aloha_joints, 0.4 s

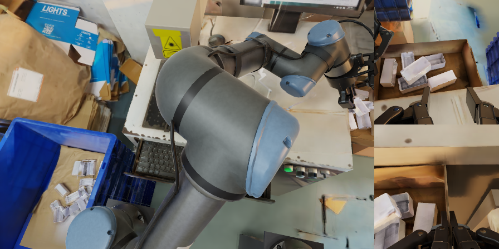R joints -114 -151 -58 -84 131 -126, 679 -511 -46, -1 72 -70, 100 3 1, 4. L joints -121 -138 -77 -39 54 60, 531 -411 61, -10 -62 -78, -99 14 2, 46. Camera 75 -5 755, 38 16 -91, 19 -98 -9
[-2.115, -2.402, -1.335, -0.673, 0.950, 1.046, 0.53, -1.990, -2.642, -1.017, -1.466, 2.284, -2.197, 0.04]

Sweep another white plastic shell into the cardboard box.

[-2.104, -2.097, -1.842, -0.375, 1.077, 0.810, 0.72, -1.990, -2.642, -1.017, -1.466, 2.284, -2.197, 0.00]
